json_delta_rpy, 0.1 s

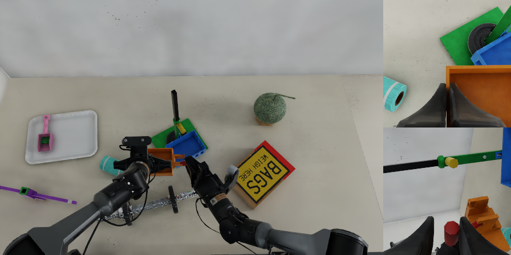R 273 -10 229, 84 50 -22, -25 -1 -97, 24. L 314 127 170, 57 -1 -82, 0 -100 1, 3. Camera -2 -7 1046, 43 -1 -90, -2 -100 0

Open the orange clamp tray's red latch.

{"right": {"position": {"x": -9.3, "y": -5.8, "z": 2.4}}, "left": {"grip": 0.00}}
